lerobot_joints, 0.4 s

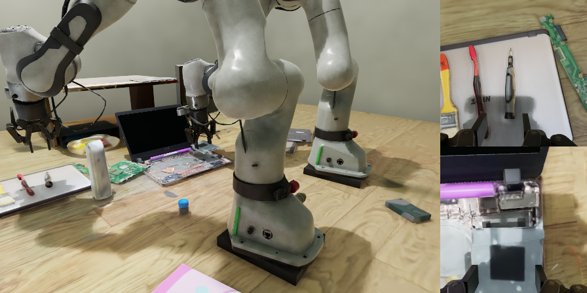R joints 6 20 16 -132 -18 145 52, 469 -79 54, -5 -12 -99, -25 -96 13, 63. L joints 1 27 20 -108 -33 143 61, 662 469 157, 29 -10 -95, -31 -95 0, 42. Camera -290 772 437, 58 -74 -32, -79 -62 0
{"right_j1.pos": 5.9, "right_j2.pos": 20.4, "right_j3.pos": 16.0, "right_j4.pos": -132.0, "right_j5.pos": -18.3, "right_j6.pos": 144.6, "right_j7.pos": 51.6, "right_grip.pos": 71, "left_j1.pos": 0.8, "left_j2.pos": 27.2, "left_j3.pos": 20.2, "left_j4.pos": -108.1, "left_j5.pos": -32.8, "left_j6.pos": 143.4, "left_j7.pos": 61.0, "left_grip.pos": 48}

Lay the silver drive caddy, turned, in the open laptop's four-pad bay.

{"right_j1.pos": 7.7, "right_j2.pos": 25.5, "right_j3.pos": 13.5, "right_j4.pos": -129.3, "right_j5.pos": -22.4, "right_j6.pos": 147.1, "right_j7.pos": 52.1, "right_grip.pos": 25, "left_j1.pos": 0.8, "left_j2.pos": 27.2, "left_j3.pos": 20.2, "left_j4.pos": -108.1, "left_j5.pos": -32.8, "left_j6.pos": 143.4, "left_j7.pos": 61.0, "left_grip.pos": 47}
